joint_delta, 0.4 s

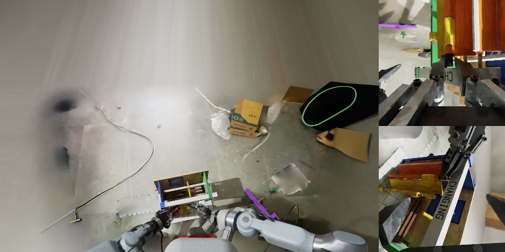R joints -26 32 -59 115 -45 0 -6, 320 24 270, 32 79 -52, 25 46 85, 101. L joints 69 -27 24 -110 145 8 7, 335 95 226, 61 -64 -46, 72 69 0, 14. Camera 41 14 1564, 50 2 -87, 1 -100 -2

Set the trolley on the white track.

R513492495485473531511460 L512521499488497515505499
